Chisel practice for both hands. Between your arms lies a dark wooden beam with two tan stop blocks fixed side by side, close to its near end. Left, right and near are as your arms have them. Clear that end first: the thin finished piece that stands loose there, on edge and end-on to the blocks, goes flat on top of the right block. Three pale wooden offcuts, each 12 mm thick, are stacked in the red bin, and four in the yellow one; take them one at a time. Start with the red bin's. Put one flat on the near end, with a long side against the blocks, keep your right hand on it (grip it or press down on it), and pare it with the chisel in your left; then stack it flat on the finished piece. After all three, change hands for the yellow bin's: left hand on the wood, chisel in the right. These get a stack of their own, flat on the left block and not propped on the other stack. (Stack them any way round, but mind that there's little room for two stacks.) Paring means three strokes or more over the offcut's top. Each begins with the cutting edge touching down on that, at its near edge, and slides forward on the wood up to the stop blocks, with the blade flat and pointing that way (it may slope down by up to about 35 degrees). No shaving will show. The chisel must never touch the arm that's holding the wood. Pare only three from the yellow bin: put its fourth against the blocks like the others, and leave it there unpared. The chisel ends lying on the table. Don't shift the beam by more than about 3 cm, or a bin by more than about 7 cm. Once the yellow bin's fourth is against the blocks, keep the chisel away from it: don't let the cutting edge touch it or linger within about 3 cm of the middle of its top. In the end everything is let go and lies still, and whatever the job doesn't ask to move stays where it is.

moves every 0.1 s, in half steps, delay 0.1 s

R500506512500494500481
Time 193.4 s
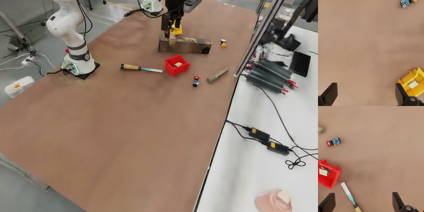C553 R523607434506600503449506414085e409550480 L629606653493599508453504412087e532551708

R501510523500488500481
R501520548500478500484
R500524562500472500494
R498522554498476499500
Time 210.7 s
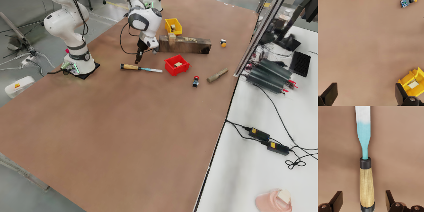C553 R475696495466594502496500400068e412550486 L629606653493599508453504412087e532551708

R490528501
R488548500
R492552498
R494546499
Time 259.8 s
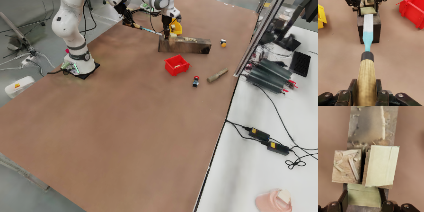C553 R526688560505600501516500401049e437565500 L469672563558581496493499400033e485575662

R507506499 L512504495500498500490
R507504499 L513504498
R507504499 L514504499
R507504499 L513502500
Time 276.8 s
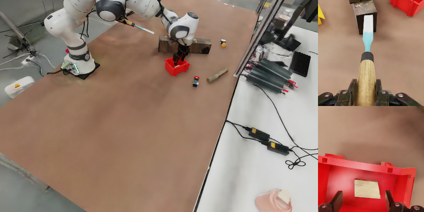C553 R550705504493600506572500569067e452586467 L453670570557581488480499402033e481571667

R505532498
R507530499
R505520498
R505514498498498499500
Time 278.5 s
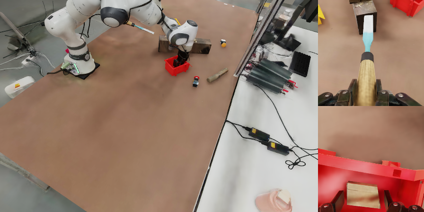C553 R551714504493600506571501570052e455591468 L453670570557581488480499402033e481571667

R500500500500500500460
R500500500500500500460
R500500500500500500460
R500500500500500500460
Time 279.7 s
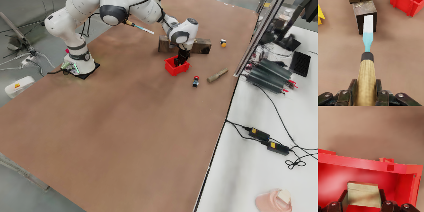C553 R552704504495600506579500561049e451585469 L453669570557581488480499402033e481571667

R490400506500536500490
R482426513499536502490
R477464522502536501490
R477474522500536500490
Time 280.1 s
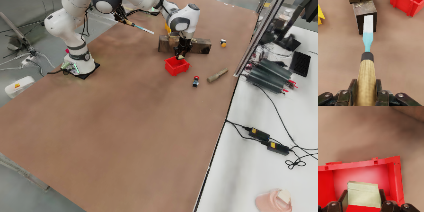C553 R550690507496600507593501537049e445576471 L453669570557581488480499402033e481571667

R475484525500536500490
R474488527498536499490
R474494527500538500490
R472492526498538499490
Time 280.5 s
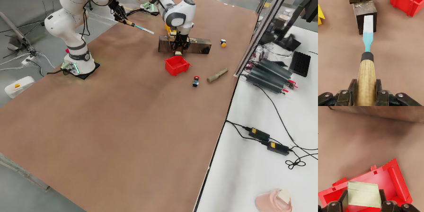C553 R545687512498600508599501514049e442571474 L453669570557581488480499402033e481571667

R474492527500536500490
R473492529498536499490
R474494527499536502490
R472492526497536501490
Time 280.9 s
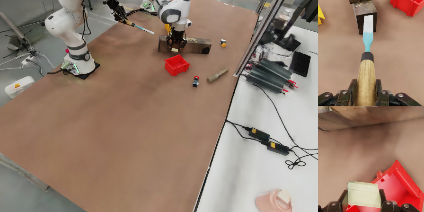C553 R539685518500600507598501483049e437566479 L453669570557581488480499402033e481571667

R474492527500536500490
R474492527498538499490
R472492526500538500490
R473492529500536500490
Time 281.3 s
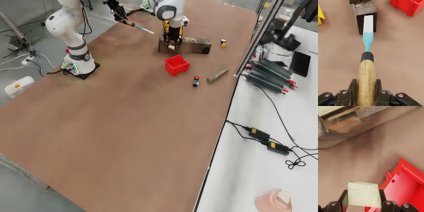C553 R534684524502600507590501456049e433562483 L453669570557581488480499402033e481571667

R473492529500536500490
R476494528497536501490
R477494533497536501490
R476494535500536500490
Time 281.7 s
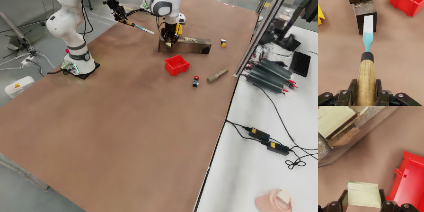C553 R529682530503600505574501433049e429559488 L453669570557581488480499402033e481571667

R478496536500536500490
R480496537500538500490
R483498543497538501490
R483498548499536502490
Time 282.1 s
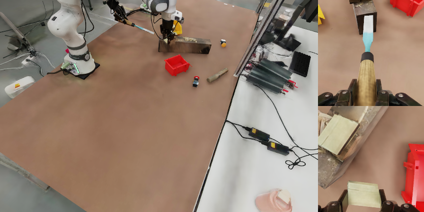C553 R526681538504600504555501417049e428558491 L453669570557581488480499402033e481571667

R487500552499536502490
R492500557499536502490
R497502535497520501490
R502506530497512501490
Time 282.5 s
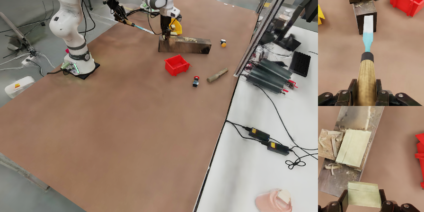C553 R523681549504600503535501406049e428558495 L453669570557581488480499402033e481571667

R507506529500516500490
R505506541500516500490
R502506533497512501490
R504504518497510501490
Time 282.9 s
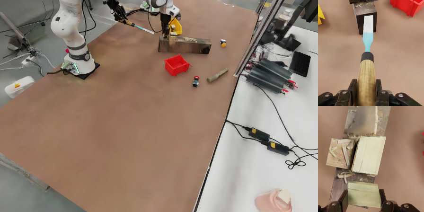C553 R524682555505600503524501403049e430560498 L453669570557581488480499402033e481571667

R504504514499506502490
R501504514500504500490
R501502514500504500490
R501502514500506500490
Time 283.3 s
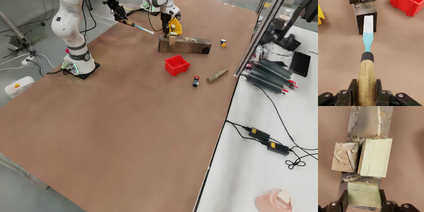C553 R524682558505600503520502402049e431561499 L453669570557581488480499402033e481571667

R504504514
R503504511497504501490
R502504508
R501502503
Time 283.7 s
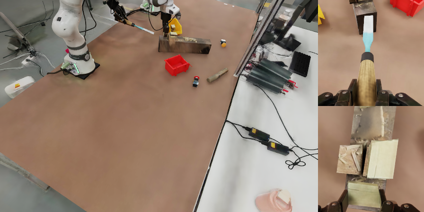C553 R524682560505600502517501401049e432562500 L453669570557581488480499402033e481571667

hold
hold
hold
hold
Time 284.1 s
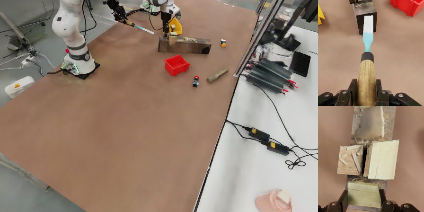C553 R525682560505600502517501401049e433563500 L453669570557581488480499402033e481572666

R504516502 L510502494500498500490
R508532502 L519504490500494500490
R515530501 L542506477501488498490
R516514500 L550510470501484498490
R512498500 L544510474501486498490
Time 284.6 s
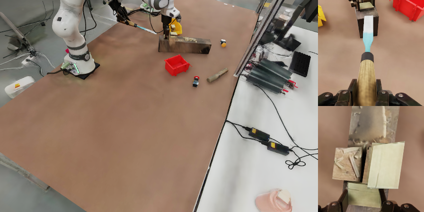C553 R527687560504600502517501401049e436565501 L462671565559580492488499401033e482573665

R506500501 L532508483502492501490
R506504501 L527502492502494501490
R506506501 L529502493500494500490
R506508501 L526504494
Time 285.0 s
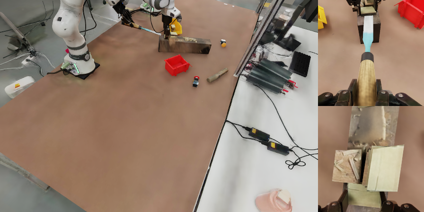C553 R526688560504600501517501401049e436565501 L468671563559580495493499400033e484575663

R506506501 L516506495500498500490
R505504498 L514504496
R505504498 L515502497
R505502498 L514502499
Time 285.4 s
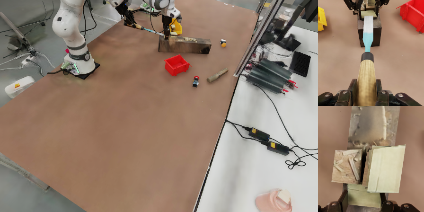C553 R526688560504600501517501402049e436565501 L471672562559580496494499400033e485575662

R505502498 L515504501
R505502498 L514502499
R505502498 L507502499
R505502498
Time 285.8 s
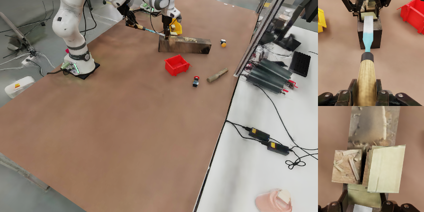C553 R526688560504600501517501402049e436565501 L473673562559580496494499400033e486574663

R505502498
R505502498
R505502498
R505502498
R505502498
R505502498
R505502498
R505502498
R505502498
R505502498
R505502498
R504502500 L499506502501498498490
R503502499 L495512504
L494516503
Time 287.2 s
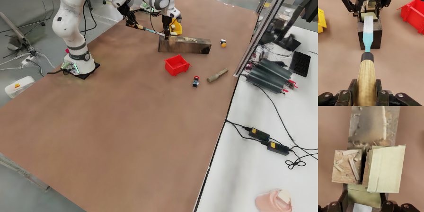C553 R527688560504600501517501402049e436565501 L473674563560580496494500400033e486574662

L494514499
L505510496
L512510495
L519510494
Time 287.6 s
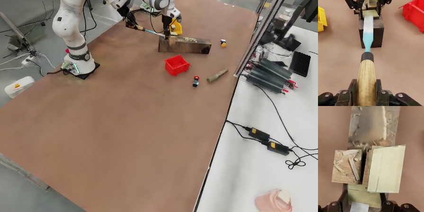C553 R527688560504600501517501402049e436565501 L474675563560580496494500400033e486575662

L520510497
L520508497
L522506498
L520504497
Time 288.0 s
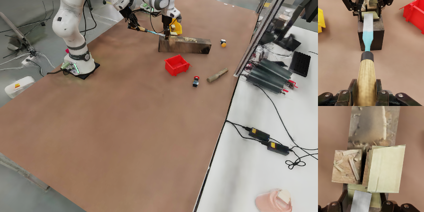C553 R527688560504600501517501401049e436565501 L478677563560580496494500400033e487574662

L517504498
L510492499
L512478500
L494472499
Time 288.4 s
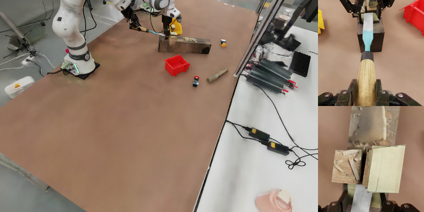C553 R527688560504600501517501401049e436565501 L480676563560580496494499400033e488574662

L477476501
L459490500
L456498501
L478508499
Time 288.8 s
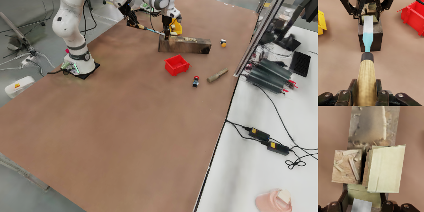C553 R527688560504600501517501401049e436565501 L473672563560580496494499400033e486574663

L494514499
L501518498
L499516497
L504512497
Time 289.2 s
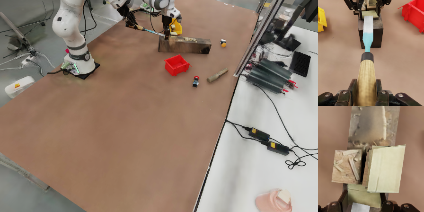C553 R527688560504600501517501401049e436565501 L473675563560580496494500400033e486575662

L511508497
L518510496
L522508498
L522508498
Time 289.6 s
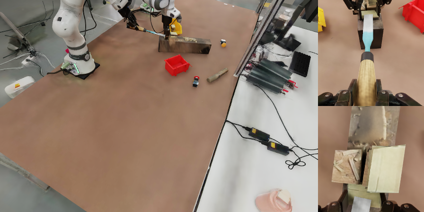C553 R527688560504600501517501401049e436565501 L476677563560580497495500400033e487575661

L522506498
L519506499
L517504498
L512490500
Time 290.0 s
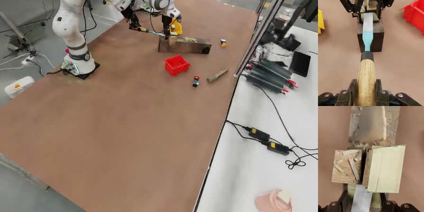C553 R527688560504600501517501401049e436565501 L479678563560580496494500400033e488574662

L513476498
L494472499
L475476500
L459490500
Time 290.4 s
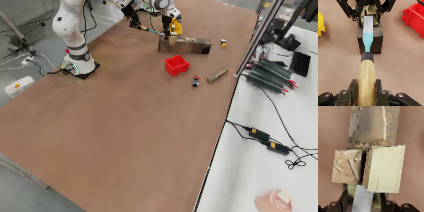C553 R527688560504600501517501401049e436565501 L477673563560580496494499400033e487573663

L456498501
L478508499
L494516499
L503518499
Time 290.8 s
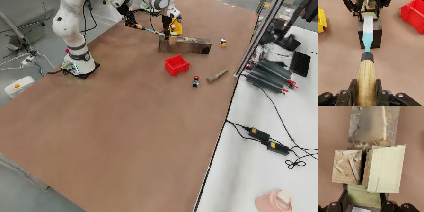C553 R527688560504600501517501401049e436565501 L473673563560580496494500400033e485575662

L499516497
L504510497
L511508497
L518510496
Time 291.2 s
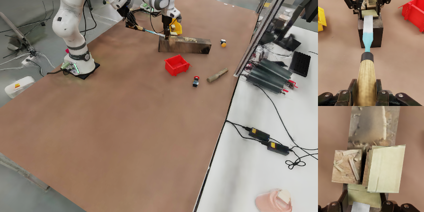C553 R527688560504600501517501401049e436565501 L474676563560580496494500400033e486575662

L520510497
L512504500
L510502499
L512502500
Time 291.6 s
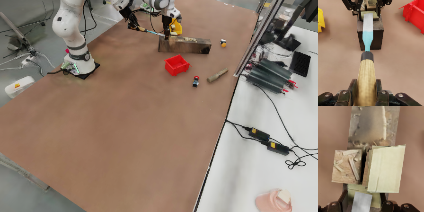C553 R527688560504600501517501401049e436565501 L477677563560580496494500400033e487575661

L515504497
L515504497
L513504498
L509504500
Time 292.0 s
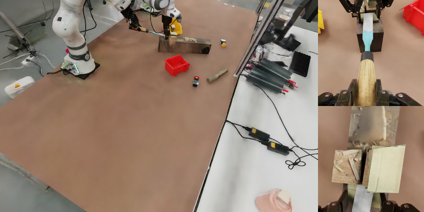C553 R527688560504600501517501401049e436565501 L479677562560580496494500400033e488574662

L507502499
L507502499
L507502499
L507502499
L507500499
L507500499
L505500498
L505500498
L505500498
L505500498
L505500498
L505500498
L505500498
L508490498
L510478499
L494470499
